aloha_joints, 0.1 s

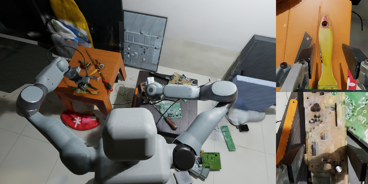R joints -130 -49 87 117 154 -11 54, 482 -108 37, 40 8 -91, 10 -99 -4, 62. L joints -50 -44 111 -62 -55 -14 75, 533 307 42, -10 -45 -89, -99 17 2, 41. Camera -111 -11 1100, 50 -3 -86, -4 -100 1
[-0.873, -0.773, 1.933, -1.080, -0.959, -0.249, 1.304, 0.40, -2.276, -0.847, 1.521, 2.037, 2.680, -0.197, 0.944, 0.61]

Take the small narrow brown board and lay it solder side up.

[-0.912, -0.752, 1.909, -1.088, -1.072, -0.141, 1.375, 0.45, -2.261, -0.666, 1.577, 2.096, 2.661, -0.251, 0.808, 0.21]
